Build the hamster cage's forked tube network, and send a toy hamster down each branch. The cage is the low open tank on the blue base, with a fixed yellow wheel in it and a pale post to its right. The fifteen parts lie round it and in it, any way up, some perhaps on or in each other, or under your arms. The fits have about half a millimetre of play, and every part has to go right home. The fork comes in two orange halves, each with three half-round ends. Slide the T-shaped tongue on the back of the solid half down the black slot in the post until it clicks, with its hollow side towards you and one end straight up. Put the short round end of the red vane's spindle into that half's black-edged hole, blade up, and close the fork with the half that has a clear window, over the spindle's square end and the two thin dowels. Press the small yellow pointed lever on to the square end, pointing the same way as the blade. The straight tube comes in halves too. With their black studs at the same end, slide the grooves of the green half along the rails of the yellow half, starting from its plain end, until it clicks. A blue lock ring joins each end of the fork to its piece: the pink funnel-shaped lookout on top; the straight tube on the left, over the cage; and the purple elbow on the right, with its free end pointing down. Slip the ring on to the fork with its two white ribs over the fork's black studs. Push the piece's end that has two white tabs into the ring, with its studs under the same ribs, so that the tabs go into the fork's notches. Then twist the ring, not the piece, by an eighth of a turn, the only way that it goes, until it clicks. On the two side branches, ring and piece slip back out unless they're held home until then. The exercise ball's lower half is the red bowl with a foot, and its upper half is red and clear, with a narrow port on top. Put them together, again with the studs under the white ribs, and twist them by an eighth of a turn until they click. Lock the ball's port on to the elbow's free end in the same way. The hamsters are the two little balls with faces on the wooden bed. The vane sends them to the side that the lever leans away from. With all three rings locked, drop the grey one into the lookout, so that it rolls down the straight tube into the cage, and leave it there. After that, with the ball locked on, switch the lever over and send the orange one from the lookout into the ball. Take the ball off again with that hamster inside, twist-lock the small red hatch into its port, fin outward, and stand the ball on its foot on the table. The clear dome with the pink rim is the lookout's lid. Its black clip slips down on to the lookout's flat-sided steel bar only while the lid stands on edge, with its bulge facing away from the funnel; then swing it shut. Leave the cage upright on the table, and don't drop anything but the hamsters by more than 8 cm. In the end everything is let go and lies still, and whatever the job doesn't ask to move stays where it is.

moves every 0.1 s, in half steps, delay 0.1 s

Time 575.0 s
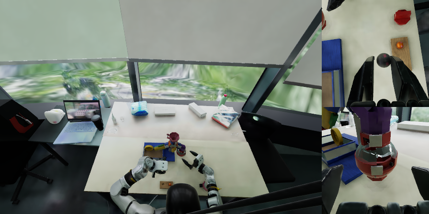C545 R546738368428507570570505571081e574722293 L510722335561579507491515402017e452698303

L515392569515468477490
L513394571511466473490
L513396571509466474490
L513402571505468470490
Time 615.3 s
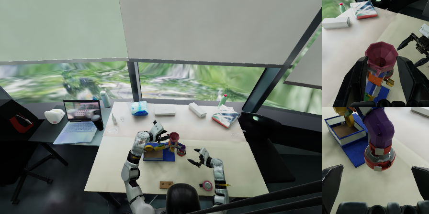C545 R552727363425538554558500581081e580717294 L515678370581541542546500411033e466680316

R477532523
R479528519
R481522517
R483516513
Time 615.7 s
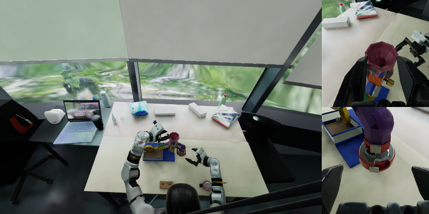C545 R549732366425539554559500581081e577717297 L515678370581541542546500411033e466680316

R484514511
R484512511
R482512511
R482512511
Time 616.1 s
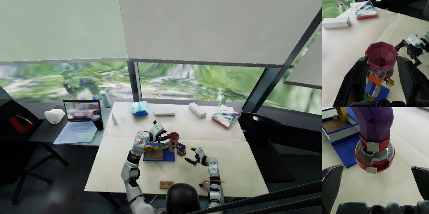C545 R548735368426539554559500581081e576716299 L515678370581541542546500411033e466680316

R484508507
R488502505
R488498503
R488498503
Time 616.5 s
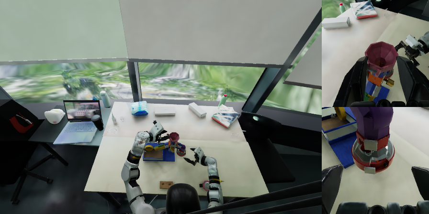C545 R548736369426539555559500581081e575716300 L515678370581541542546500411033e466680316

R488498501
R486496501
R486496501
R486496501
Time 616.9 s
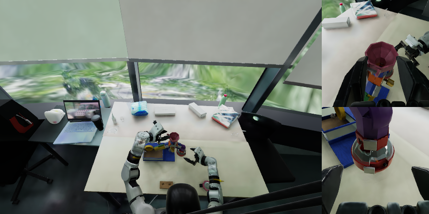C545 R548736369426539555559499581081e575716300 L515678370581541542546500411033e466680316

R488498501
R488498501
R488498501
R488498501
R488498501
R490498500
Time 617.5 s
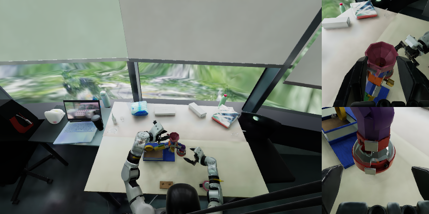C545 R547736369426539554559499581081e575716300 L515678370581541542546500411033e466680316

R494498502
R496498500
hold
hold
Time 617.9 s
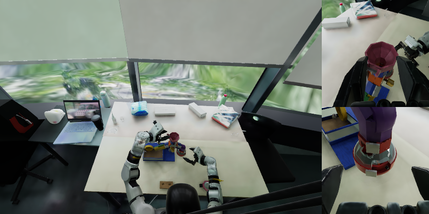C545 R547736370425539554558499581081e574716300 L515678370581541542546500411033e466680316

hold
hold
hold
hold
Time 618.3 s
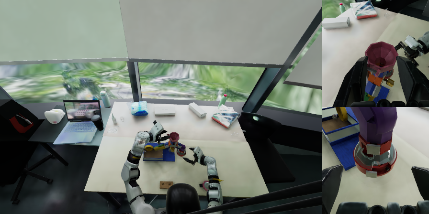C545 R546736370425539554558499582081e574716300 L515678370581541542546500411033e466680316

hold
R486510509500498504500
R475516515500496506500
R473518519500496506500
R483516515
R486512511
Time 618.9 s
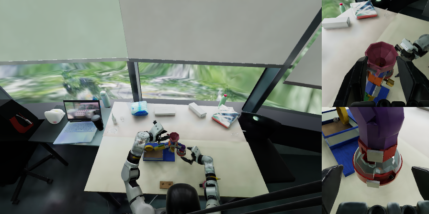C545 R542738372423536552556501583081e571714304 L515678370581541542546500411033e466680316

R486510511
R484506511502498500500
R486506511
R488506509
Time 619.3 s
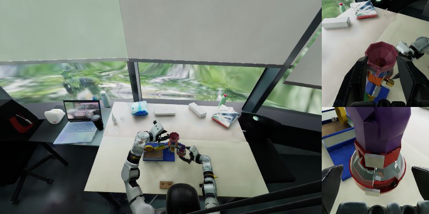C545 R540740374422536552556501583081e568712307 L515678370581541542546500411033e466680316

R488506509
R490504506
R496502504
hold
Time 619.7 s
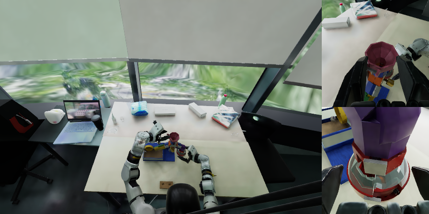C545 R538741375423536552556501583081e566709310 L515678370581541542546500411033e466680316

R498496502
R498496502
R498494502
R498494502
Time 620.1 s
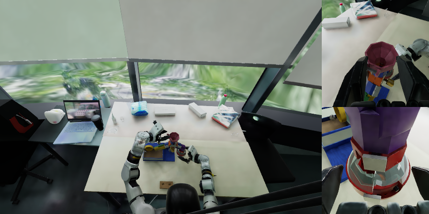C545 R538742375423537552556501583081e565708310 L515678370581541542546500411033e466680316

R496492502
R496492504
R496492504
R496494502
R498494502
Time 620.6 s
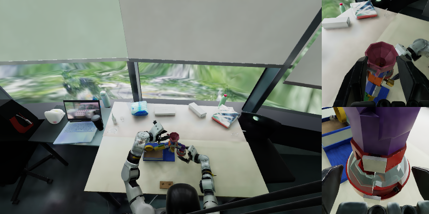C545 R538742375423536552556501583081e565708310 L515678370581541542546500411033e466680316

R498494502
R498494502
R498494502
R498494502
R498494502
R498494502
R498494502
R498494502
R498494502
R498496502
hold
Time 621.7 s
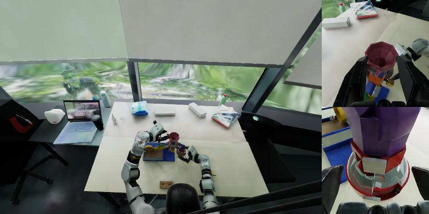C545 R538741375423536552556500583081e565707310 L515678370581541542546500411033e466680316

hold
R498498500500500502460
R498498500500500502460
R500498502500500500460
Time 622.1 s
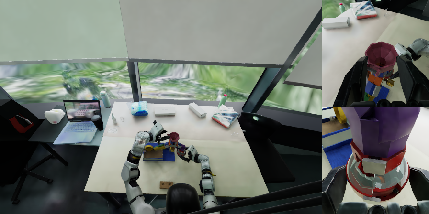C545 R538741375423536552556500583067e565707310 L515678370581541542546500411033e466680316

R500498502500500500460
R500498500500500500460
R500498500500500500460
hold
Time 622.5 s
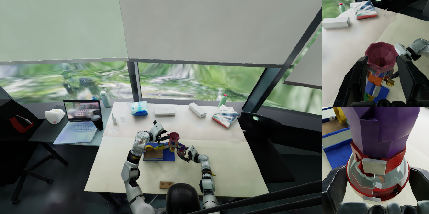C545 R538741375423536552556501583067e565708310 L515678370581541542546500411033e466680316

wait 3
R500498502500516502490
R502498502500530502490
R498492500498540502490
R500496500494542500490
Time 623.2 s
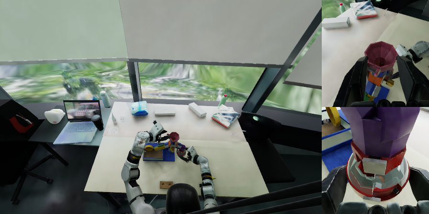C545 R538741375428535560565500576067e567716304 L515678370581541542546500411033e466680316

R500496500496544500490
R500496500498544502490
R502496500500542504490
R504496500500540504490
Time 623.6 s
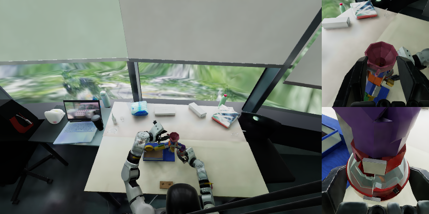C545 R538741376447536577583502556067e565724296 L515678370581541542546500411033e466680316

R504496500500540502490
R504496500500542500490
R506496500500536500490
R508496498500530498490
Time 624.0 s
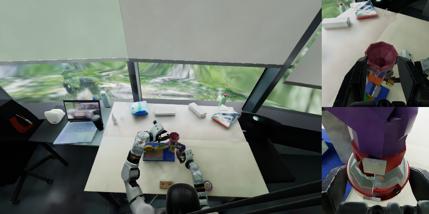C545 R538741376467537587594505534067e559727293 L515678370581541542546500411033e466680316

R504498498502520498490
R504498498502518498490
R502498500502514500490
R500500498500510500490
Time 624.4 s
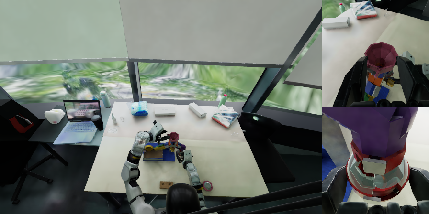C545 R538741376478537590598505522067e555728291 L515678370581541542546500411033e466680316

R502500498502506498490
hold
hold
hold
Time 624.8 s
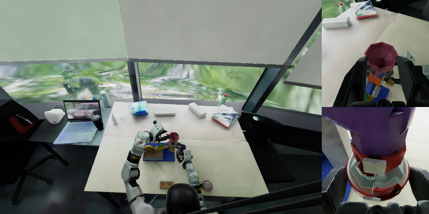C545 R539741376482537591598504518067e554729291 L515678370581541542546500411033e466680316

hold
hold
hold
hold
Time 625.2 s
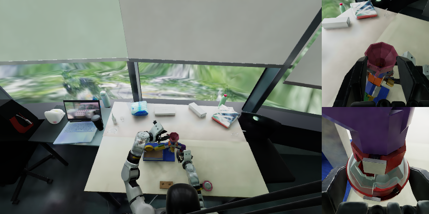C545 R539741376482536591598504518067e553729291 L515678370581541542546500411033e466680316

R496502498
R496502498498500500490
R496508498
R496514500
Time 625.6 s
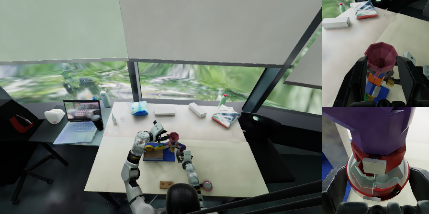C545 R539741376483536592598504517067e553729290 L515678370581541542546500411033e466680316

R496512500
R496516498
R498518498
R498514500
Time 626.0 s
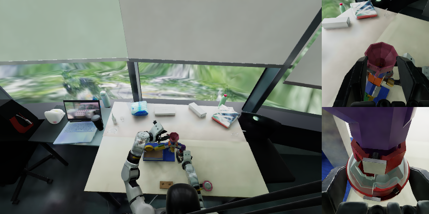C545 R539742376483536591598504517067e553729290 L515678370581541542546500411033e466680316

R496516500
R496516500
R496514500
R498508500
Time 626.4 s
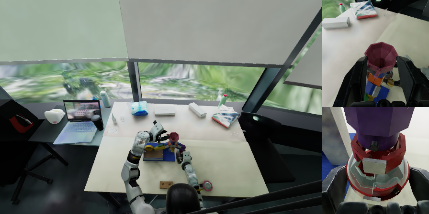C545 R539745376483537591598504517067e553729290 L515678370581541542546500411033e466680316

R498504498
R498504498
R496502498
R496500500
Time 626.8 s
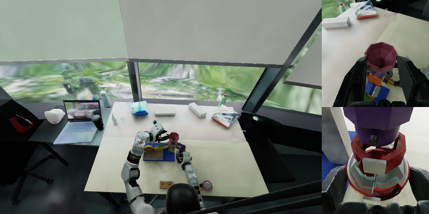C545 R539745376483537591598504517067e553729289 L515678370581541542546500411033e466680316

hold
R509502482
R520502465
R523496445500494500490
R523488439500488500490
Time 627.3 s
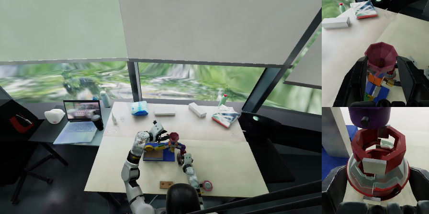C545 R541747371483538591599504516067e554731286 L515678370581541542546500411033e466680316

R501480438502478500490 L507510472500508502525
R479476441502470502490 L513522443500518504525
R468478449500468502490 L519522431500524504513
R468482455500468502490 L521528431500526504500
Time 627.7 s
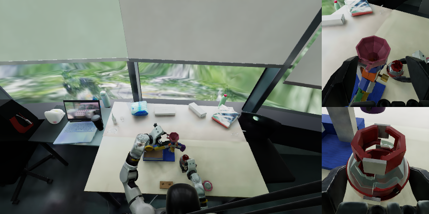C545 R543744361474537589596502527067e559733277 L515682365582543537541500409056e463683314

R470488459498466502490 L519538435500524504500
R472492461498468502490 L517544437500522504500
R472494467498468502490 L517544441502520502500
R475496471498468500490 L515548443502520502500
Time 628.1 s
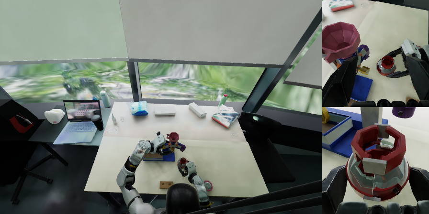C545 R538741354457537583589501546067e564733275 L518690354585546525528500404057e459689312

R477496473498468500490 L516548449502518502500
R477496477498468502490 L514548451504518500500
R477496483498468502490 L514554453504518500500
R479498487498470502490 L512552455504516500500
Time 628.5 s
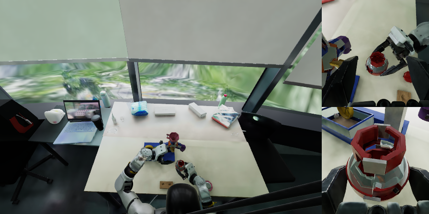C545 R534740350442537573578500562067e569732275 L520701344587548515517499401057e456696308

R482502491496470500490 L512552459504516502500
R480502495496470500490 L512560459504516502500
R484504497498470500490 L510562463504514502500
R484508503496470502490 L510564461502514502500
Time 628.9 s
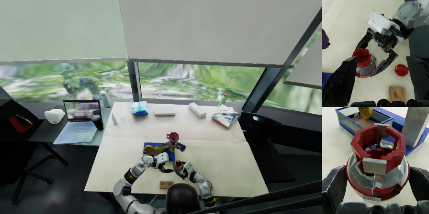C545 R529740348430538561565499576067e572730279 L522712336587548506508499400057e454703303

R484508509496470502490 L512564461502514502500
R487508513496472502490 L510564463502514502500
R489514517496474500490 L510566465504514502500
R491520522496474500490 L510568465502514502500
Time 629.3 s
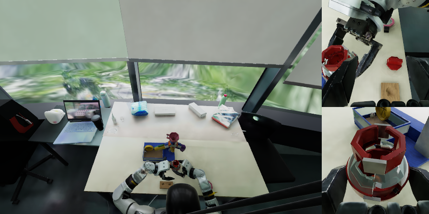C545 R525740350420539546549499587067e572727286 L523724330587549500500499400057e453708298

R493520524496476500490 L510566467502514502500
R501516516496486502490 L505544480502508500500
R504516508498494502490 L503538486502506500500
R506512504 L503536486
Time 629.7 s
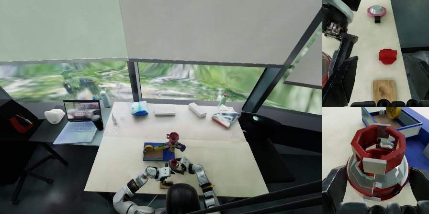C545 R523744353415539534537499593067e571724293 L525733325586550495494500400057e454713295

R506508506 L503540484500506502500
R506504506 L501534486
R506504506 L503528488
R506500506 L503524488498504500500
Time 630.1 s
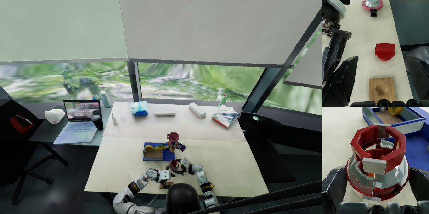C545 R523746352414539534536499593067e571724293 L525739323586551493491501400057e454715294

R506500506 L502520490
R504500506 L502520490
R504500506 L502516490
R506502506 L502510492
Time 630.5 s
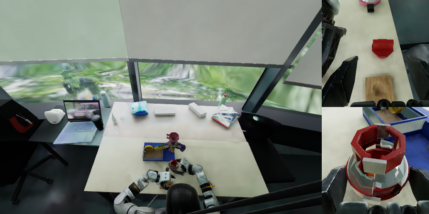C545 R523747352414539533536499593067e570724293 L525742322586551492490501401057e455716293

R506504506 L502506496
R506504506 L502504496
R506502506 L502504496
R508502504 L502502496
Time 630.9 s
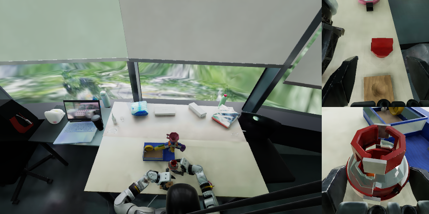C545 R523747353414538533535498594067e570724293 L526743322585551491490501401057e455716292

R508502504496504500490 L502502496
R508502504496504500490 L502502494
R508502504496504500490 L502502494
R508502504 L502502496
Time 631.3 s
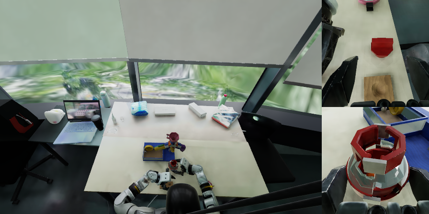C545 R523747353414538533535498594067e570724293 L526743322585551491490501401057e455716292

R508502504 L502502496
R508502504 L502502494
R508502504 L502502494
R508502504 L502502496
R506502504 L502502496
R506502502 L502502494
R506502502 L502502494
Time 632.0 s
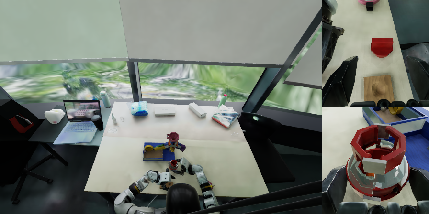C545 R523747353414539533536499593067e570724293 L526743322585551491490501401057e455716292

R506502502 L502502496
R506502502 L502502496
R506502502 L502502496
R506502502 L502502496
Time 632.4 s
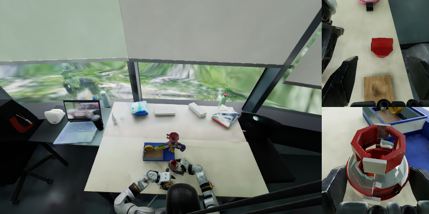C545 R523747353414539533536499593067e570724293 L526743322585551491490501401057e455716292

R506502502 L502502494
R506502502 L500502496
R504502502
R504502500
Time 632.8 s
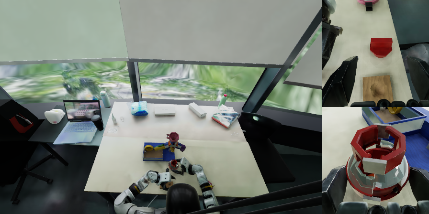C545 R523747353414539534536499593067e570724293 L526743321586551491490500401057e455716292

hold
hold
hold
hold
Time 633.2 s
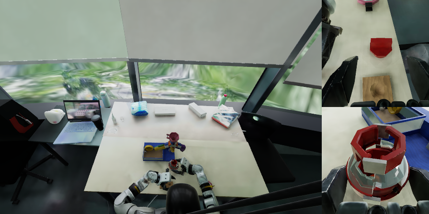C545 R524747353414539534537499593067e570724293 L526743321586551491489500401057e455717292

hold
R502502500498500500514 L518510497500500498495
R500502500498500500513 L530518497502500498495
R500502500500500500510 L534522498
R496496500 L524516501
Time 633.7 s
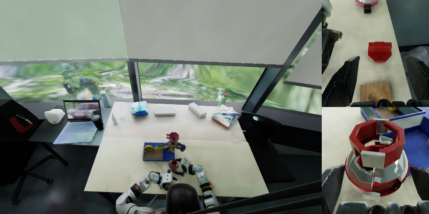C545 R524748353415540534537501593077e570724293 L529745320586550491489500401053e457718292

R496494500 L520514501
R496494502 L516514501
R496492502 L516512501
R496492502 L514510501
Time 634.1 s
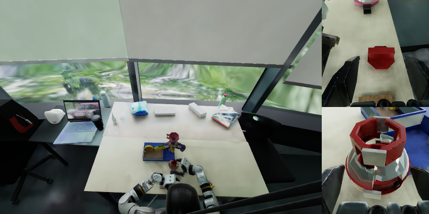C545 R524748353415540534537501593078e570724293 L533747320586550491489501401053e460720293

R496492502504492506500 L514508501
R496492502504486510500 L514510501
R496490502505488512500 L512508501
R492486500507486514500 L506506502
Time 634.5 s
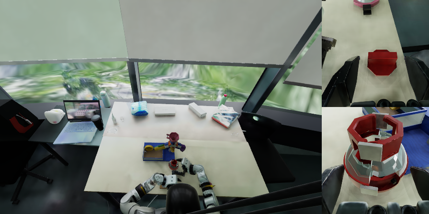C545 R525749353413538531534501594078e570723294 L535749320586550491489501401053e461721294

R490484500507482516500
R490484500507478518500
R492488500507478518500
R494492498505486514500
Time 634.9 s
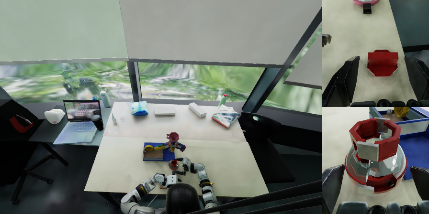C545 R525748353408531523524501597078e568721299 L536749320586550491489501401053e462721294

R496494498504494508500
R494492498
R490490500
R492490500
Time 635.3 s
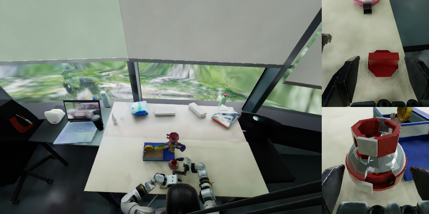C545 R525748353406528520521500598078e566719302 L536749320586550491489501401053e462721294

R492490500
R492490500
R492490500
R492490502
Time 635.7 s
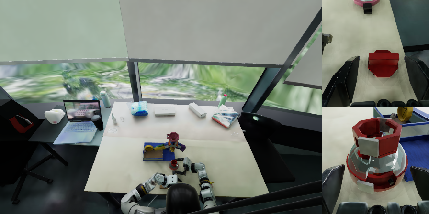C545 R525748353406528520521500598078e566719302 L536749320586550491489501401053e462721294

R492490502
R492490502
R492488502
R492488502
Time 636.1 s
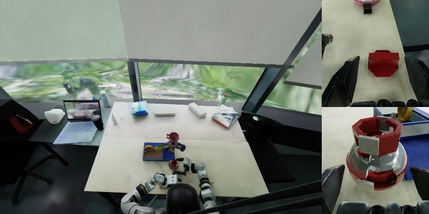C545 R525748353406528520521501598078e566719302 L536749320586550491489501401053e462721294

R490488502
R490488502
R492488502
R492490502
R492490502
R492490502
R490488502
